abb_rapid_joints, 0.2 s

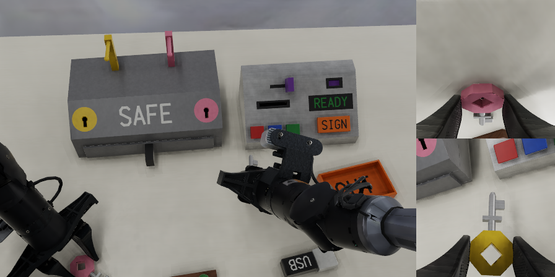R joints 36 104 -45 81 -13 -29, 332 -50 67, 61 24 -75, -10 -92 -37, 35. L joints 0 109 -48 -25 56 -32, 224 228 17, -28 -38 -88, 81 -59 0, 36. Camera -16 37 729, 55 -2 -84, -4 -100 0
T_ROB_R: MoveAbsJ [36.1,104.5,-45.5,80.8,-13.3,-28.8], vmax, fine, tool0;
T_ROB_R: g_MoveTo 35.3;
T_ROB_L: MoveAbsJ [0.2,109.5,-47.8,-25.2,55.7,-32.3], vmax, fine, tool0;
T_ROB_L: g_MoveTo 35.5;

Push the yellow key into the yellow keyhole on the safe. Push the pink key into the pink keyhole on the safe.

T_ROB_R: MoveAbsJ [36.0,102.1,-45.9,79.3,-7.8,-16.2], vmax, fine, tool0;
T_ROB_R: g_MoveTo 0.0;
T_ROB_L: MoveAbsJ [0.3,109.6,-48.0,-25.0,56.0,-32.5], vmax, fine, tool0;
T_ROB_L: g_MoveTo 0.0;
